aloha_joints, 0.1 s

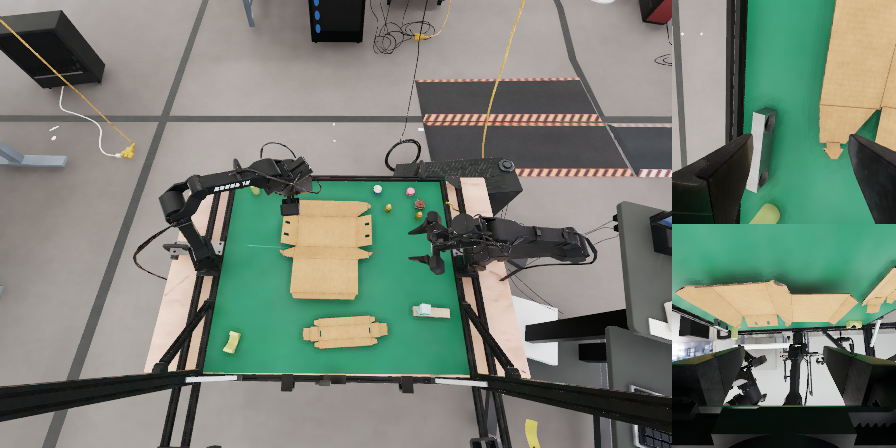R joints -3 26 27 -35 0 2, 15 -236 169, 6 83 -56, -100 9 3, 80. L joints 30 100 79 -53 -18 28, 235 158 131, 40 -8 -91, -92 -9 -39, 52. Camera -302 -5 1027, 41 1 -91, 1 -100 -1
[0.527, 1.744, 1.381, -0.927, -0.323, 0.496, 0.66, -0.050, 0.461, 0.475, -0.617, 0.008, 0.043, 1.00]

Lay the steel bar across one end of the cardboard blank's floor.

[0.662, 2.010, 1.642, -1.168, -0.311, 0.648, 0.58, -0.025, 0.483, 0.534, -0.813, -0.007, 0.006, 1.00]
